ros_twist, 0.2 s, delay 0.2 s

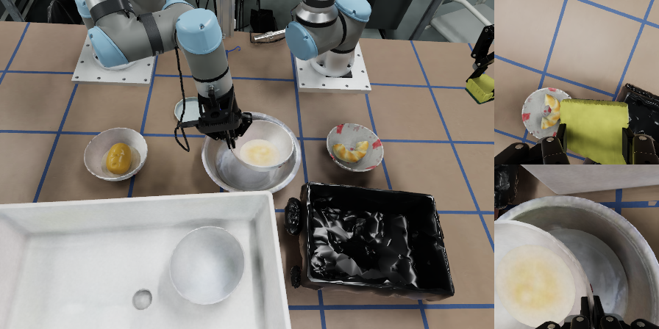R 423 23 130, 14 21 -97, 6 -98 -20, 7. L 435 506 366, 0 0 -100, 94 35 0, 47. Camera 870 18 798, -50 6 -86, 1 100 6

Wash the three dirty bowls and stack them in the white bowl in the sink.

right_twist: {linear: {x: -0.007, y: -0.005, z: -0.001}, angular: {x: 0.01, y: 0.03, z: -0.08}}
right_gripper: {position: 0.000}
left_twist: {linear: {x: 0.000, y: 0.000, z: 0.000}, angular: {x: 0.00, y: 0.00, z: 0.00}}
left_gripper: {position: 0.007}
